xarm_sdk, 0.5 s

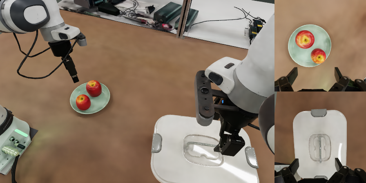R 160 -224 289, 0 2 -100, 97 22 0, 88. L 275 335 173, -20 -24 -95, -60 -74 31, 88. Camera -102 -99 733, 57 22 -79, 36 -93 0
right.set_servo_cartesian([159.9, -223.5, 288.7, 179.9, -1.1, 103.0])
right.set_gripper_position(850)
left.set_servo_cartesian([275.0, 335.2, 173.3, 161.9, 0.3, -39.0])
left.set_gripper_position(850)

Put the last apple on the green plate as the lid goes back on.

right.set_servo_cartesian([165.9, -224.4, 291.8, 180.0, -0.2, 102.9])
right.set_gripper_position(846)
left.set_servo_cartesian([275.2, 335.1, 172.5, 161.9, 0.2, -39.0])
